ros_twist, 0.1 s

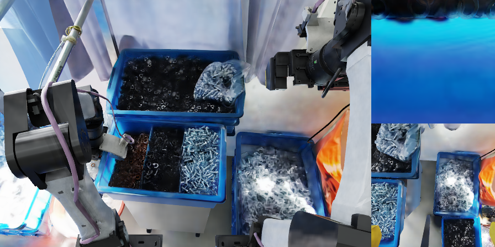R 272 -219 324, 48 -2 -88, 0 -100 2, 94. L 275 290 -8, -1 24 -97, -100 5 3, 3. Camera -87 9 710, 55 0 -83, 0 -100 0

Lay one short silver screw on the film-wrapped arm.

right_twist: {linear: {x: 0.000, y: 0.000, z: 0.000}, angular: {x: 0.00, y: 0.00, z: 0.00}}
right_gripper: {position: 0.094}
left_twist: {linear: {x: 0.000, y: 0.000, z: -0.007}, angular: {x: 0.00, y: 0.00, z: 0.00}}
left_gripper: {position: 0.000}
